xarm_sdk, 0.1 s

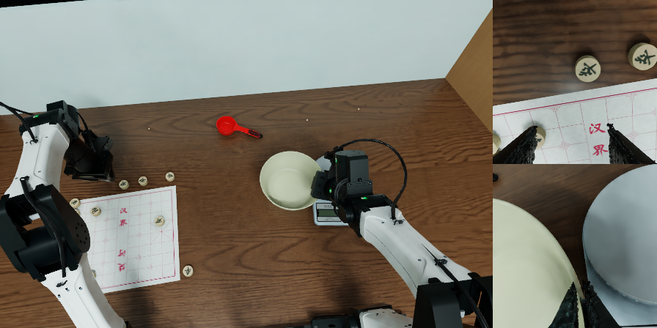R 357 -233 107, 66 7 -75, -19 -95 -25, 6. L 438 351 97, 5 -3 -100, -14 -99 2, 39. Camera 23 -15 813, 50 -3 -87, -10 -99 -2
right.set_servo_cartesian([357.2, -232.6, 106.5, -161.4, -37.9, -22.9])
right.set_gripper_position(52)
left.set_servo_cartesian([437.7, 351.0, 97.3, 179.0, -3.1, -7.8])
left.set_gripper_position(358)

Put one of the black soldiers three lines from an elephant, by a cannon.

right.set_servo_cartesian([364.3, -260.6, 111.5, -160.6, -38.2, -20.2])
right.set_gripper_position(0)
left.set_servo_cartesian([455.3, 337.8, 88.9, 179.8, -1.5, 0.7])
left.set_gripper_position(364)
